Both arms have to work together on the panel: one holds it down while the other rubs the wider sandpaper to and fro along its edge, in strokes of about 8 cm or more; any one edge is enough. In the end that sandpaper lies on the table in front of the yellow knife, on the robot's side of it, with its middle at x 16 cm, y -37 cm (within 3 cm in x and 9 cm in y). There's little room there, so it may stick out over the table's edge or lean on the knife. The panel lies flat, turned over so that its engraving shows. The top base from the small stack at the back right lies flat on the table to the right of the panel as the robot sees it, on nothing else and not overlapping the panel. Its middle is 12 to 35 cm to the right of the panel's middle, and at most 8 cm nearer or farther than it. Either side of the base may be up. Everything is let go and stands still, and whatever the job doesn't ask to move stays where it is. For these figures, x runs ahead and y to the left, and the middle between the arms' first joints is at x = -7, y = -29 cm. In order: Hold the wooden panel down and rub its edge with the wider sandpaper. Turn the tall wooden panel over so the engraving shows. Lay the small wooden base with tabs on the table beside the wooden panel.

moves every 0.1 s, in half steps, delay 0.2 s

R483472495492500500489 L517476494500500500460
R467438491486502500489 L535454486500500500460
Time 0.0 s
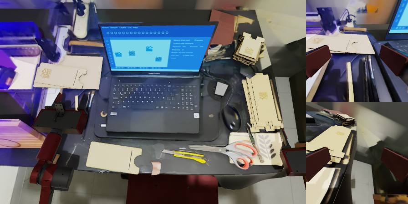C574 R623664269504538593595470508092e635644124 L413659303505536593600501494091e406656159

R460426490484502502488 L542448484500500500460
R462428491484500502490 L542450484499502499460
R476448497492500500487 L525472491499502499469
R492472500499502501489 L507496496500500500486
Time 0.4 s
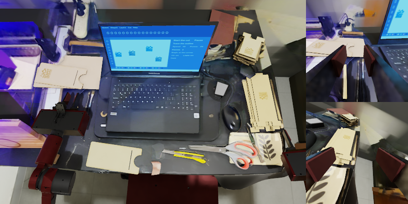C574 R615653267504549587595472512072e631648131 L420650300505536593600501495023e412657160

R497484500499502501500 L503504497
R497484500 L503502497
R497486500500502500500 Le486500500
R499488501497502500500 L501502499e484500502
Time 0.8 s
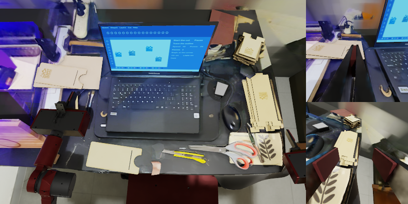C574 R612648266503552585595473513060e628652139 L421647300505535593600500495000e414657161

R499488501 L501504499
R500488500 L504504498
R500488500 L504504498
R500490500 L503502497
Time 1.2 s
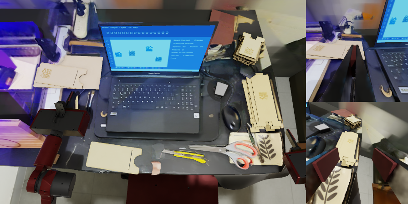C574 R611646266503554584595473514060e626653143 L421646300505535594600501495000e413657161

R501490501499502501500 L503502497
R501490501e482508519 L503502497
R499488501 L503502497
R499490501 L503504497
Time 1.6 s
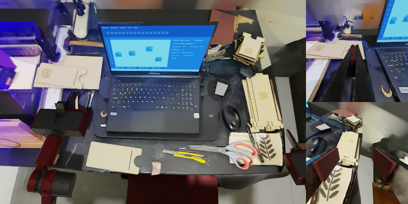C574 R610645266503555584595473514060e625654145 L421647300505535593600501495000e413657161

R500492500499502499500 L501504499e483500501
R501490499 L503502497e483500501
R500490500 L503502497
R500490500499502501500 L504504498
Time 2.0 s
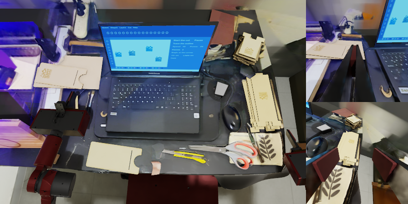C574 R610644265504556583595473514060e623655148 L421646300505535594600500495000e412657162

R501492501 L503504497
R503494503
R504496501
R504496501
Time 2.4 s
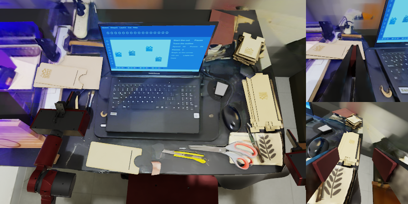C574 R609642265504557582595473514060e621656151 L421646300505535594600501495000e411657162

R503496500 L504502498
R503496500
R504496501
R504496501
R504496501
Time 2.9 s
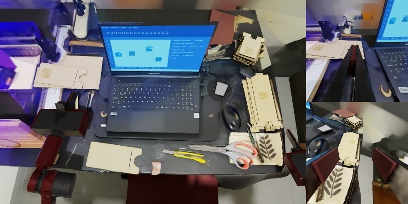C574 R609642265504557582595473514060e621656151 L422647300505535593600500495000e411657162

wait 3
R485508505497498503500e492502506
R444530513489490509500e467510532
R385548524479476516500e434514564
R323550528470462521500e404514597
